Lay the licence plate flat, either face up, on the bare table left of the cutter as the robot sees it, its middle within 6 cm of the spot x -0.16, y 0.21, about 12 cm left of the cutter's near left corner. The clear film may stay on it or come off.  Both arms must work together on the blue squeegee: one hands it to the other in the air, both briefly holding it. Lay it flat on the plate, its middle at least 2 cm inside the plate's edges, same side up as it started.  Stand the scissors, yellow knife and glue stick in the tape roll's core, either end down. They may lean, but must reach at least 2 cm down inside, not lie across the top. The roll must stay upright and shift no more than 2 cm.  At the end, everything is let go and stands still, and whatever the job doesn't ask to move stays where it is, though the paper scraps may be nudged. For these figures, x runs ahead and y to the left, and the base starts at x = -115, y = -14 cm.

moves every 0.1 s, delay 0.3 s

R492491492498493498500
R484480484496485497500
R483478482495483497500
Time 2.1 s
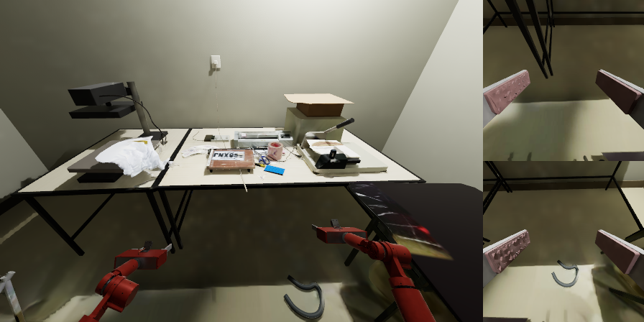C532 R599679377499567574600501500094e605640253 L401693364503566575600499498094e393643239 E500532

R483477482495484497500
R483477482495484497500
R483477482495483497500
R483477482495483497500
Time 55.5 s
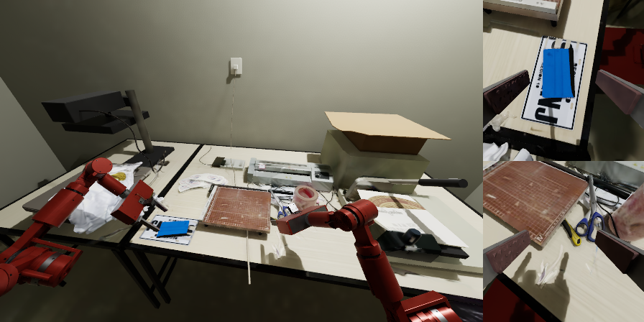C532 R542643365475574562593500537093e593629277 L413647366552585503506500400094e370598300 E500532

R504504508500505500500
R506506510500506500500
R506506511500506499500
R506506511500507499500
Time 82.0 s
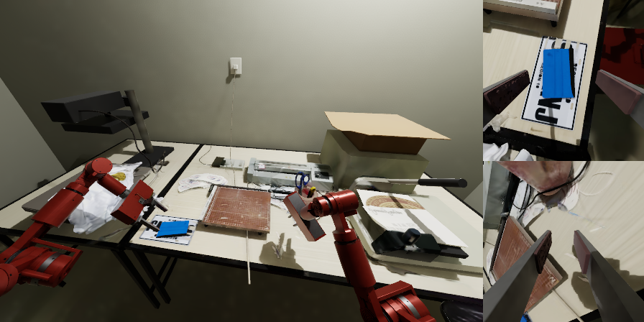C532 R548652361506585553559540429030e575626277 L413647366552585503506500400094e370598299 E500532

R444508454504470481500e482507471
R449504456505473484500e485505474
R456501460505476486500e488503478
R464498468505481489500e490502483
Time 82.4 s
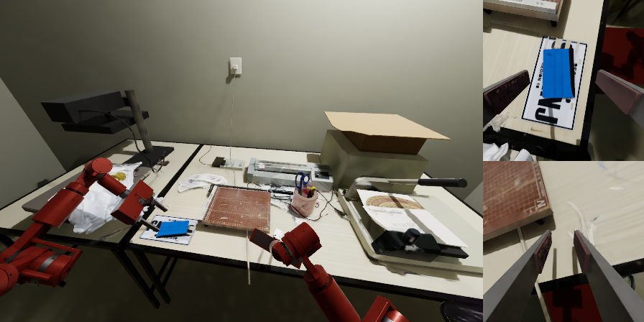C532 R523659342507580560594516469030e567630265 L413647366552585503506500400094e370598299 E500532

R475497477504487493500e493501487
R485498485502492496500e496500492
R494499494500497499500e498500497
hold
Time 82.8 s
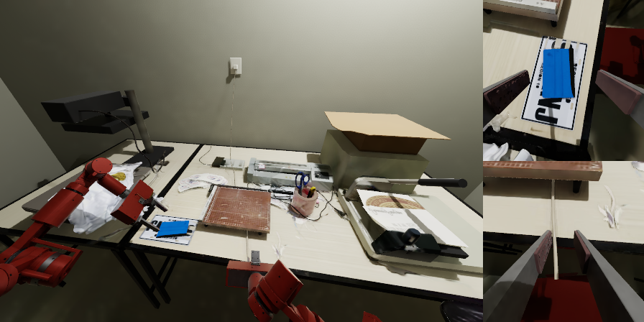C532 R507659328501575567600500498030e563632258 L413647366552585503506500400094e370598299 E500532

hold
hold
hold
R499509506e502500501
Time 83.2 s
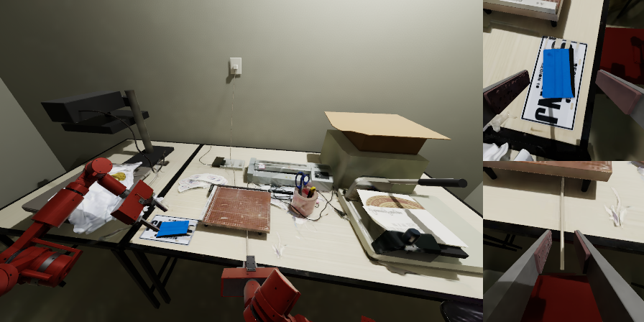C532 R506658327500574567600499500030e562632256 L413647366552585503506500400094e370598299 E500532

R498526517e506501504
R498529518e506501505
R500514508e503500502
R500503502
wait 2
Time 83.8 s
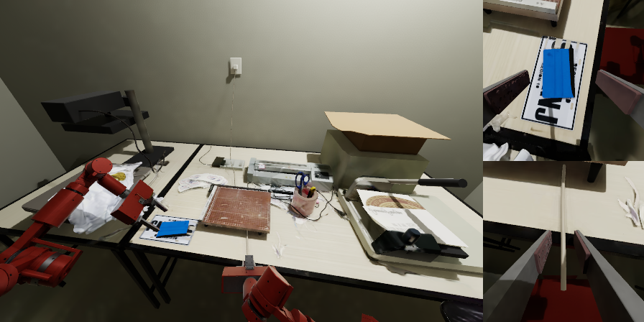C532 R505667332500574567600499500030e564632257 L413647366552585503506500400094e370598299 E500532

hold
R500499500500500500469
R500499500500500500469
R500500500500500500486
R500500500500500500495
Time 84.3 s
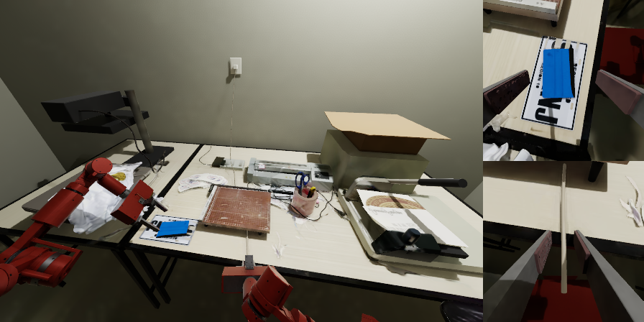C532 R505667332500574567600499501014e564632257 L413647366552585503506500400094e370598299 E500532

R500500500500500500495
R500499500500500500495
R501496500
R502493500
R507495500501495499495
R512498499501490499495e530507511
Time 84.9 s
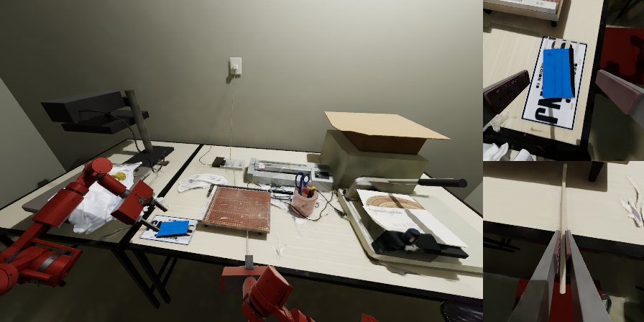C532 R505667332500574567600499500005e565633258 L413647366552585503506500400094e370598299 E500532

R514500499500490500495e534507513
R515499500500490500495
R515499500500489500495
R514500500500490500495
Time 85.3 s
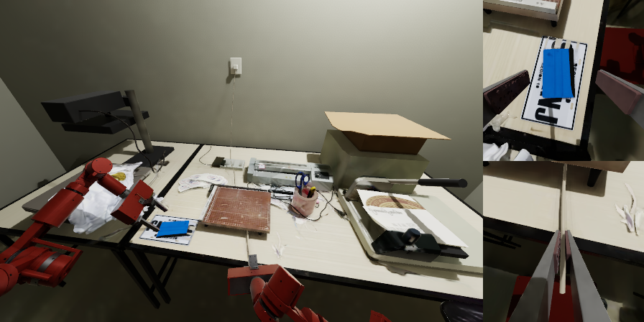C532 R509666331493574567599499511005e573634260 L413647366552585503506500400094e370598299 E500532

R513500499500490500495
R514499499500489500495
R514499500500490500495
R514500500500490499495
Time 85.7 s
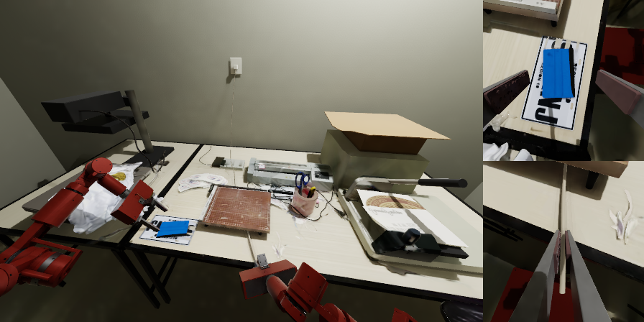C532 R514665331482574565596499527005e586636262 L413647366552585503506500400094e370598299 E500532

R514500499500489499495
R514499499500489500495
R514499500500490500495
R514499500500490500495
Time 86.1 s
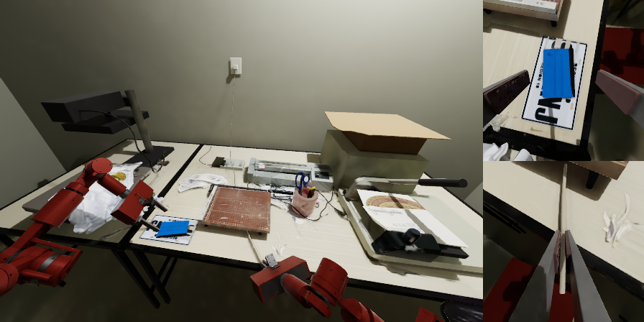C532 R520665330472575561590499543005e599636263 L413647366552585503506500400094e370598300 E500532

R514499500500490500495
R514499499500489500495
R513499499500489500495
R514499500500490500495
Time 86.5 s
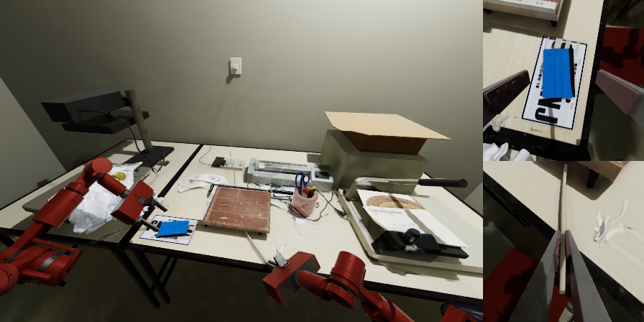C532 R525665330463575555582499557005e612633265 L413647366552585503506500400094e370598300 E500532

R517488498500495500495
R520476498e513495499
R521473498e510495499
R521473498
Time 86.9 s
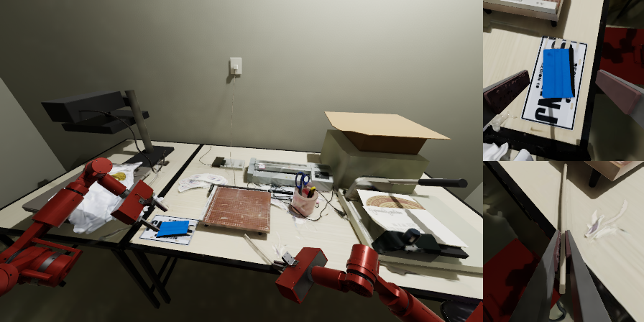C532 R532663329456575550574499567005e623630266 L413647366552585503506500400094e370598300 E500532

R515468513500506503495
R508462528500512507495
R510460533500514508495
R514463534499514507495
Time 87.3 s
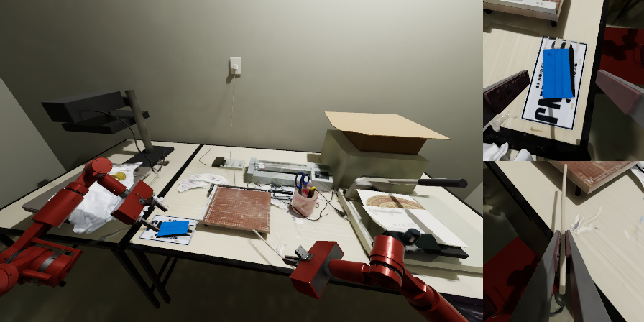C532 R540651330456574551577501564005e626627268 L413647366552585503506500400094e370598300 E500532

R517464535499514507495e487495517
R519465533500514508495e489495515
R521466533500515508495
R523467534500515508495
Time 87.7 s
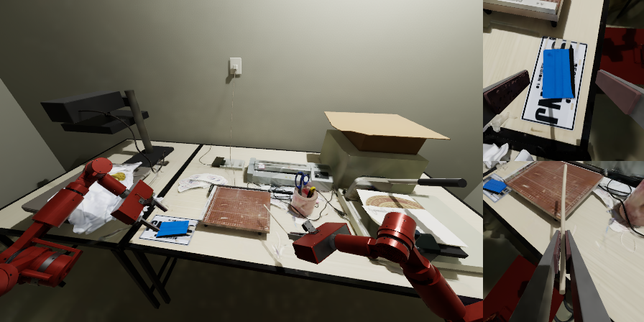C532 R545635345460570559588511547005e622624277 L413647366552585503506500400094e370598300 E500532

R524468533500514508495
R525468532499514508495
R526468533499514508495
R526468533500514507495
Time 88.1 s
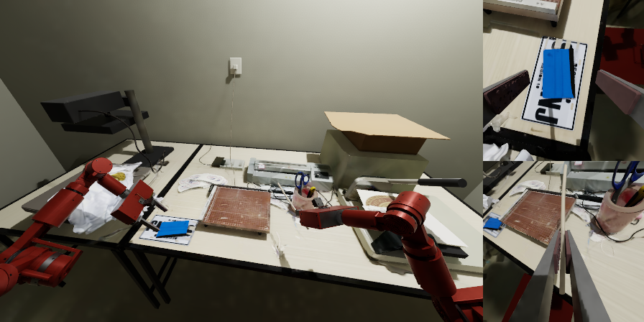C532 R555621359466566567594522526005e619620284 L413647366552585503506500400094e370598300 E500532

R527469533500515507495
R527469533500515508495
R528470533500514508495
R529470532500514508495e487482518
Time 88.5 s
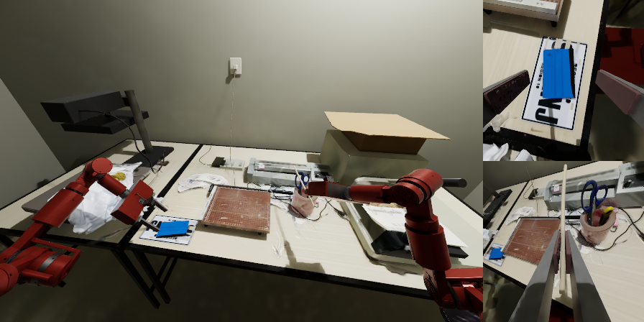C532 R566608373474563573594533505005e617613292 L413647366552585503506500400094e370598299 E500532

R529470532499514508495e484481519
R528471532499514508495
R516483518496522522495
R504494504494530537495
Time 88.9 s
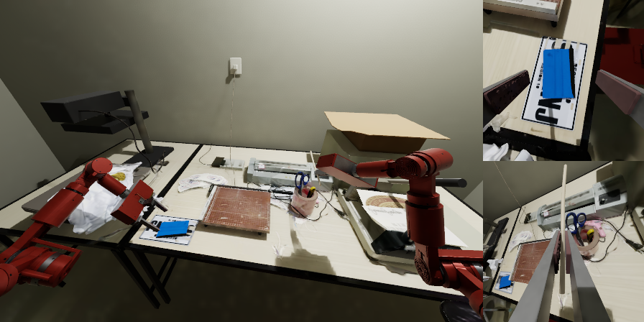C532 R579596387483561577588544485005e613606299 L413647366552585503506500400094e370598299 E500532

R498501499493531542495
R499501500492532542495e459506500
R499500500492531541495e458502500
R498500499493531542495
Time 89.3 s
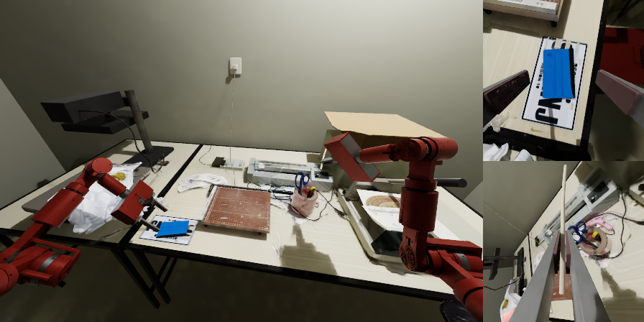C532 R583590392486560579545575451005e603603303 L413647366552585503506500400094e370598299 E500532

R499501500493531542495
R498501500492531542495
R498500500492531542495
R499500500493531541495
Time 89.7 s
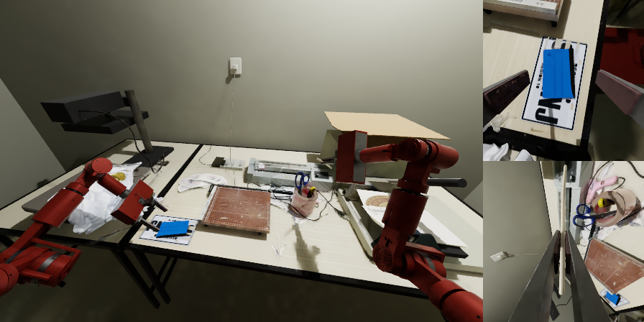C532 R583591392486560579467572439005e588604302 L413647366552585503506500400094e370598299 E500532

R499500500493531541495
R498500499492531542495e483493499
R499499500496517523495e497498500
R500499500499503504495
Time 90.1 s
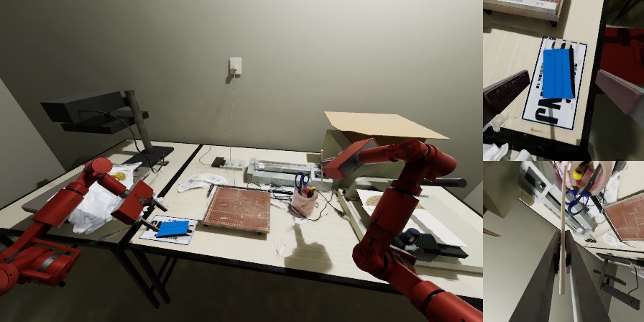C532 R583591392486560578409524465005e576602302 L413647366552585503506500400094e370598299 E500532

hold
hold
hold
hold
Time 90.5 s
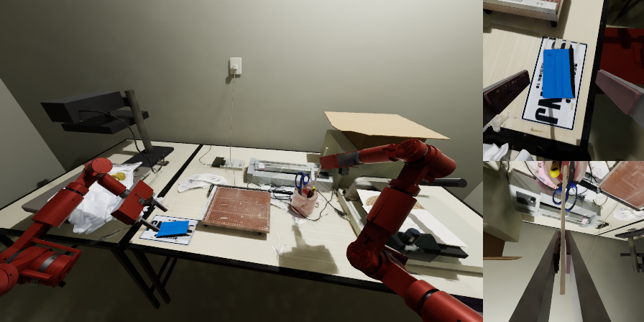C532 R582591392486560578402504479005e573601301 L413647366552585503506500400094e370598299 E500532

R500510503e499506496
R500535508e499519486
R500563510498500499495e499532475
R500578507496500499495e499536469
R501573503497500500495e499531469
R501548499e499520478
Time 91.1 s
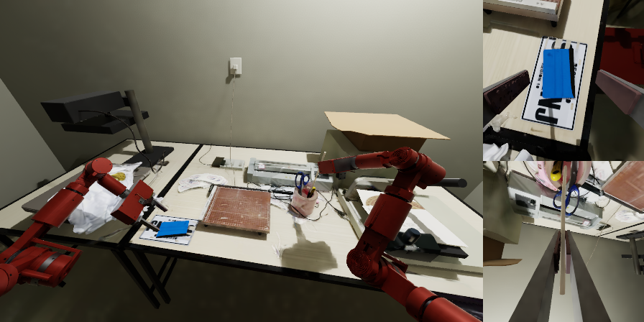C532 R583604395486561578402505479005e572607296 L413647366552585503506500400094e370598299 E500532

R500519498e499508491
R499504500
hold
hold
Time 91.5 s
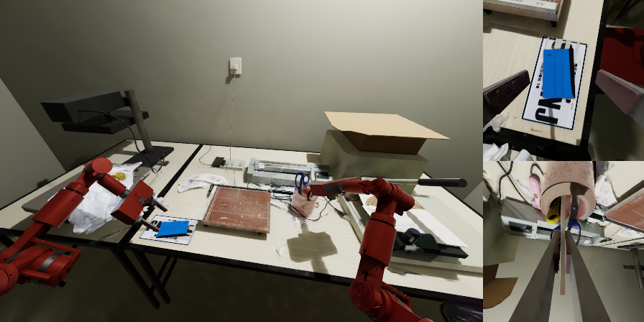C532 R583626395486564576402504479005e572617287 L413647366552585503506500400094e370598299 E500532

hold
hold
R500500500500501500525
R501500500500501500525
R500500500500500500514
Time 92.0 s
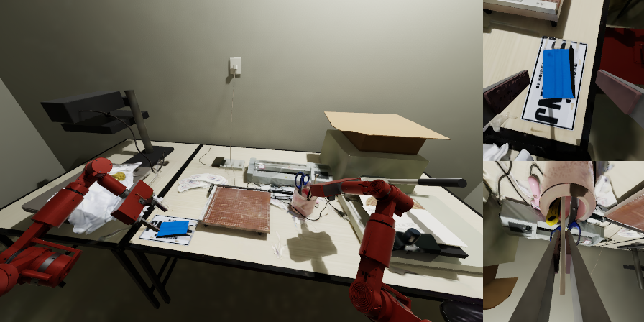C532 R583626395486563576402504479005e572617287 L413647366552585503506500400094e370598299 E500532

hold
hold
hold
R502488486
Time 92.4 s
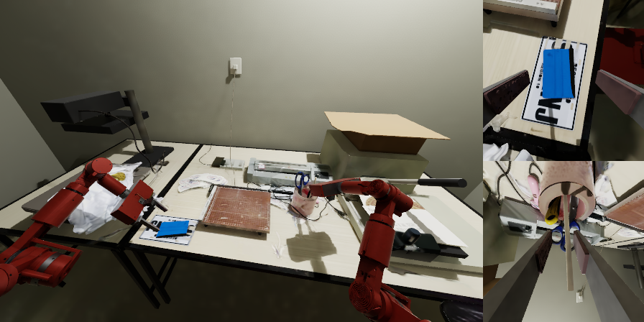C532 R582626396486563576402504479029e572617287 L413647366552585503506500400094e370598299 E500532

R505476472
R507473464497495494500e519500507
R508474460493490488500e530496516
R511472460493490486500
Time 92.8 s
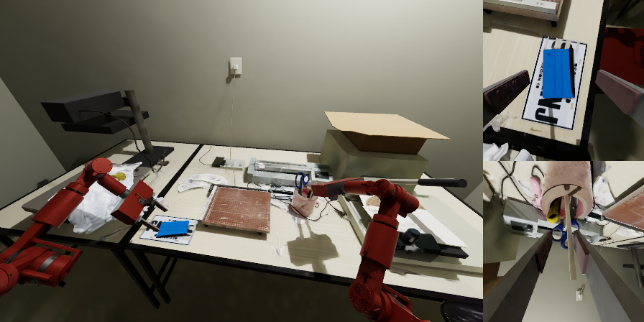C532 R584620390486563577402504480029e574617288 L413647366552585503506500400094e370598299 E500532

R510471460494490487500
R505484478497494493500
R503495495
hold
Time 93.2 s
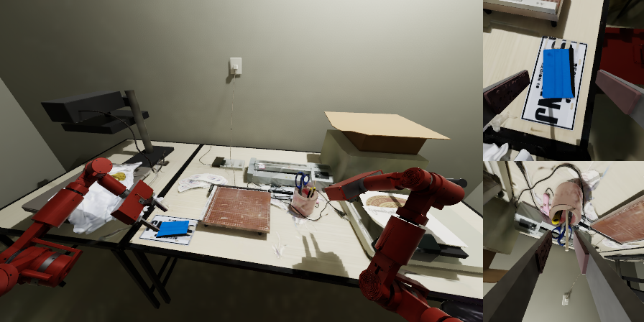C532 R586610372488573567409518463029e581614293 L413647366552585503506500400094e370598299 E500532

hold
hold
hold
hold
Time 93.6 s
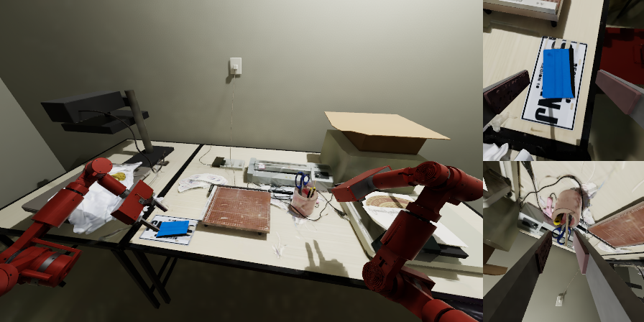C532 R587608371488573567409520463029e583612295 L413647366552585503506500400094e370598299 E500532

hold
hold
hold
hold
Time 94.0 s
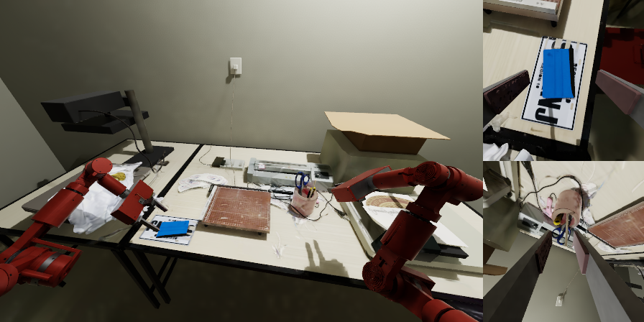C532 R587608371488573567409520463029e583612295 L413647366552585503506500400094e370598299 E500532

hold
hold
hold
hold
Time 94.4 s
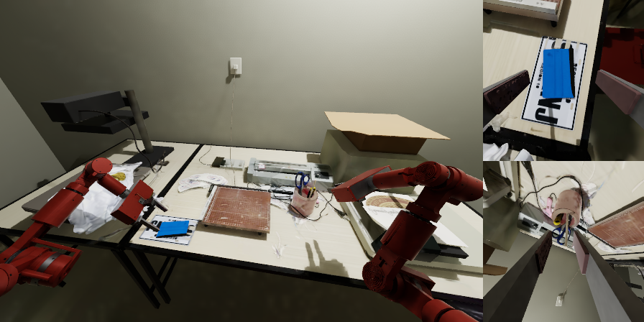C532 R587608371488573567409520463029e583612295 L413647366552585503506500400094e370598299 E500532

done
